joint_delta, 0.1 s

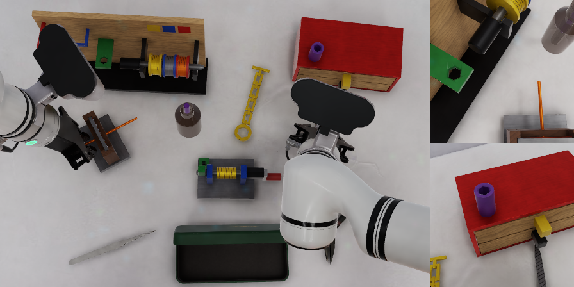R joints 63 112 -157 -61 29 65 106, 428 -119 15, 50 -17 -85, -34 -94 -1, 13. L joints -35 -108 82 64 143 88 -133, 379 229 46, 10 -19 -98, -84 -54 2, 16. Camera 157 26 916, 26 2 -96, 7 -100 0

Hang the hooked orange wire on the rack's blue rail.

R500500500500500500500487 L500501499501499498501499
